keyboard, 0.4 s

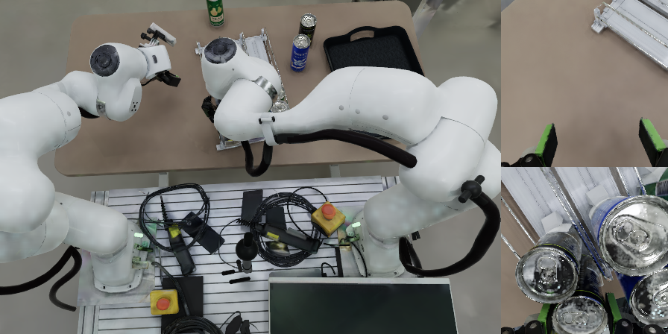R -74 1010 484, 0 100 -1, 97 0 -26, 53. L -280 1020 666, 15 87 47, 86 12 -50, 83. Camera 1120, -1 94 33, 100 1 0

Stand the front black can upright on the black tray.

R> r35 x40
